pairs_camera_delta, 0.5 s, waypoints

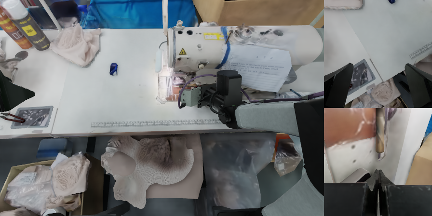R 173 -88 662, -32 -40 86, -8 -89 -44, 0. L -380 -58 431, 39 -39 83, 88 42 -22, 87. Camera 569, 1 -44 -90

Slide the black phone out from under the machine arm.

R: position x=-2 y=+49 z=-17 rotation rx=-2.7 ry=-0.1 rz=+0.2 grip=+1 | L: position x=+1 y=+1 z=+0 rotation rx=-0.1 ry=-0.2 rz=+0.6 grip=+1
